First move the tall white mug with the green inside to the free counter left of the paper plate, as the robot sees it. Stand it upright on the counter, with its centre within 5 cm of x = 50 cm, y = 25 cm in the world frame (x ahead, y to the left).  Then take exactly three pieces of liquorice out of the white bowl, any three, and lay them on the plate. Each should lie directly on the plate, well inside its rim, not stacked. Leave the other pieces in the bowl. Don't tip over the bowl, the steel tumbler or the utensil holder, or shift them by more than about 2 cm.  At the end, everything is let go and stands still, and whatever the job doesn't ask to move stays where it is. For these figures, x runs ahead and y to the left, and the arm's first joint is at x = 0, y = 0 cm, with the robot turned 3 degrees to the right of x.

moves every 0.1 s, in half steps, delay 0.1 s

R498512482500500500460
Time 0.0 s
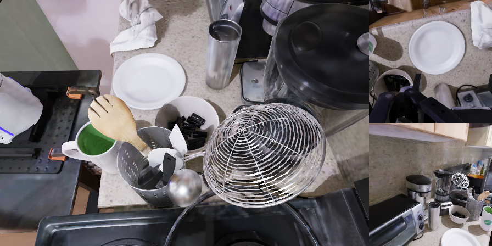C561 R448556357515599505513493599087e320496329

R495524465499500501460
R493538441499498501460
R491548420497498500460
R492552410497496497470
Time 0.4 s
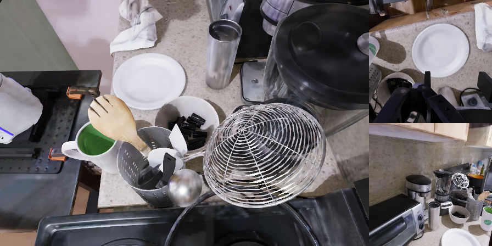C561 R447559353512599505513494599060e320496329

R492554407498496496480
R491554408497496494490
R490554410497496494500
R493540432497496494500
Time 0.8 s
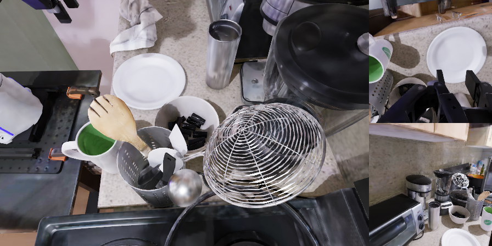C561 R446567340511599504513495599034e319497330

R497542434497496494500
R501544429497494494500
R502552419497494494500
R501542435498496496500
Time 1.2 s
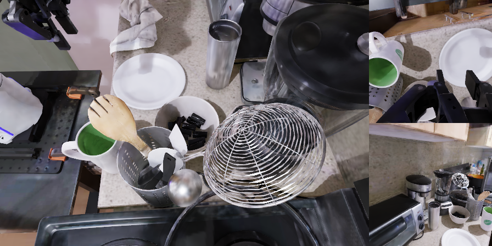C561 R445574330511599503512496599034e318498331

R508546433496496499500
R518548432494494500500
R525556422493492504500
R521548437496494504500
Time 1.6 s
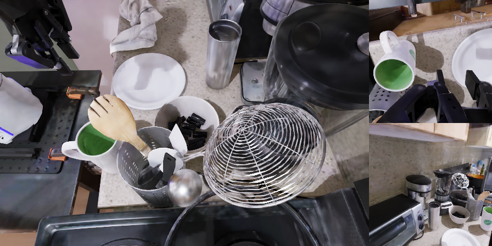C561 R446580321511599501511498599034e320496333

R526546441495492509500
R531542447492492509500
R534536450490490510500
R534530453492492509500
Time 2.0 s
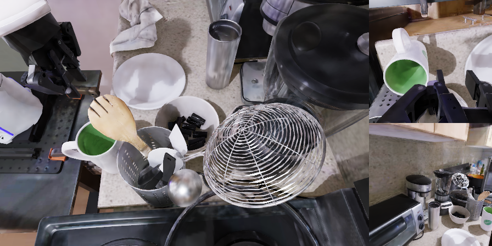C561 R448587314507600499508500600034e328490333

R532524455495492509500
R526516461494494506500
R525512466496494504500
R523510470496494504500
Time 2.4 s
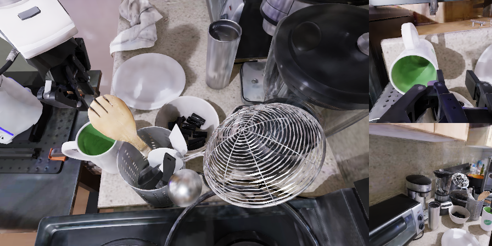C561 R451591310503600497506503600034e337485332

R521508473494494503500
R521508473496496502500
R521508473496496502500
R519506474
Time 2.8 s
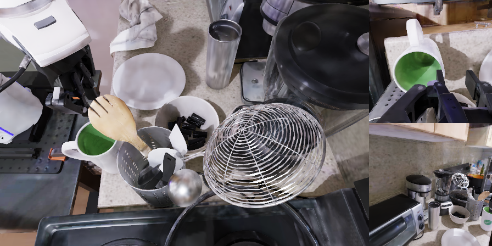C561 R453593308500600495504505600034e343482331

R515504478
R512500481
R511498483
R510496484
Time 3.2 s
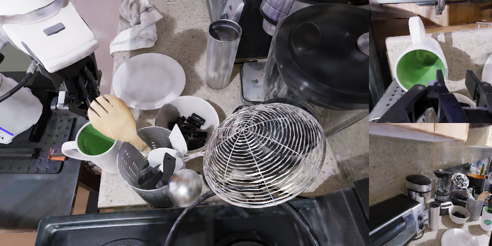C561 R454594307499600495504505600034e346481331

R510496484
R507498487
R504498493
hold
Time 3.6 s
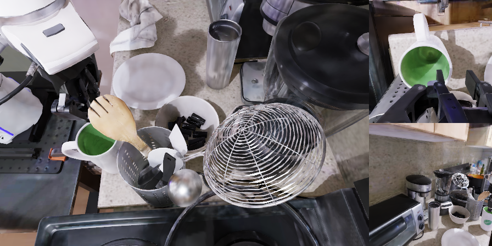C561 R455594305500600494503506600034e346481331

hold
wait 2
R500516500
R500530500
R499554501
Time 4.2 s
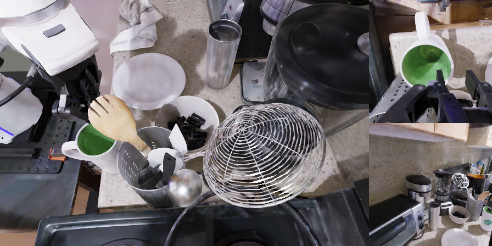C561 R455594305500600494503506600034e347481331

R496572502
R493570502
R493562502
R493540502
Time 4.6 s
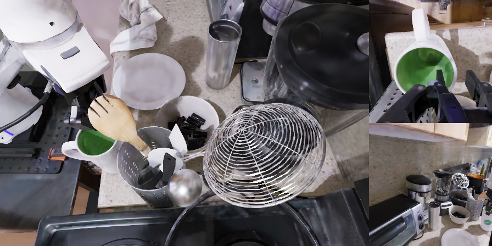C561 R456601304500600494502506600034e353479330

R496522502
R494510503500502500466
R494504503500502500466
R494502503500502500469
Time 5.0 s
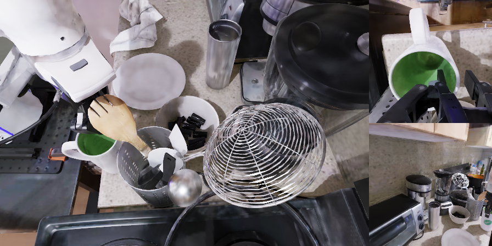C561 R456606304499600494501506600027e357478330

R494502503500502500479
R494502503500502500489
R494504503500502500494
R494490503500502500494
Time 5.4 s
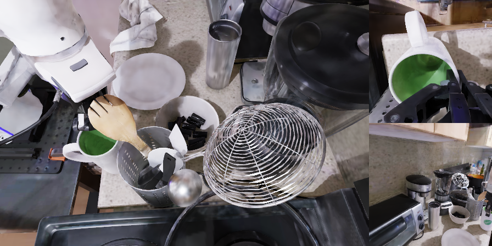C561 R456606304499600494501506600006e357478330

R494476503500502500494
R494454503
R494430503
R496422502
R500422503
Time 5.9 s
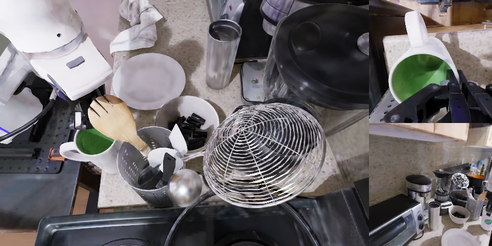C561 R455605304499600494502506600006e355478330

R502440504
R502456507
R500468508
R500474508
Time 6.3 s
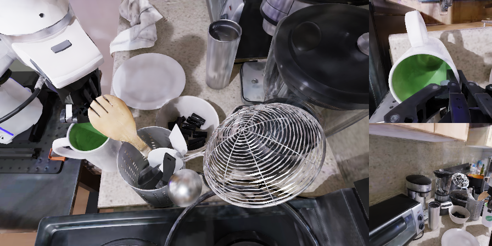C561 R455598304500600493502507600006e350480331

R502476510
R503476508
R503476508
R503482508
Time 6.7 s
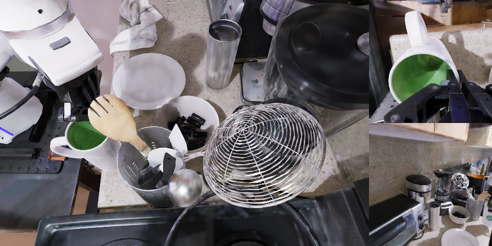C561 R455597304499600493502507600006e349480331

R503490508
R500498506
R500502503
R500504500
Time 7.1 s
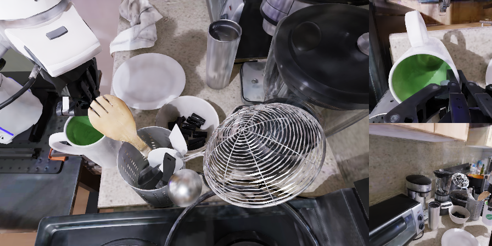C561 R455595305500600494502506600006e348481331

R500504500
R500504500
R500504500
R500504500
R500504500
R500504500
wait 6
R498508517500506497494
R492516534501512493494
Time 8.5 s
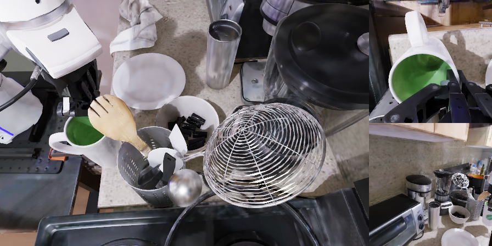C561 R455595305499600494502506600006e348480331

R499518562501512493494
R507518582500512492494
R513512590500510492494
R523504591498508493494
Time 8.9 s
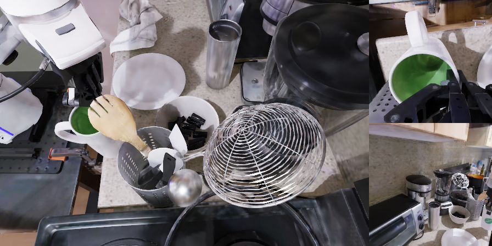C561 R455598313499600495508505600006e348480331

R530500590498504493494
R537500588
R531500563
R535500561
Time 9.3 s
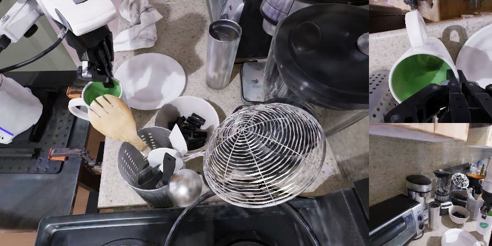C561 R458598327502600494509505599006e349480331

R541498564500504500494
R548498577
R544498561
R545500565
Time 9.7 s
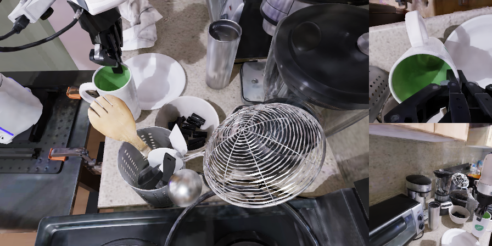C561 R462598337502600494510506599006e354479332

R545500568
R548500580
R541500564
R544502567
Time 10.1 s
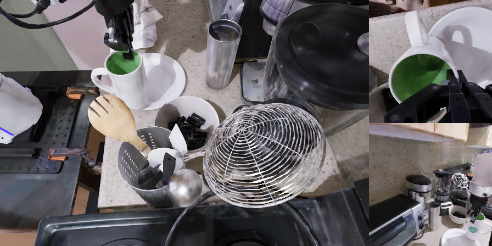C561 R466597346501600494510506599006e360478333

R544502570
R550500581501502501494
R541502564
R543502568
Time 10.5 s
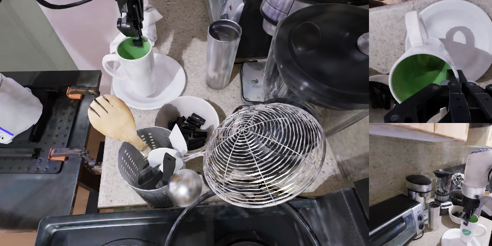C561 R471597358502600494510506599006e367477335

R543502568
R546500580
R537500563
R538500564
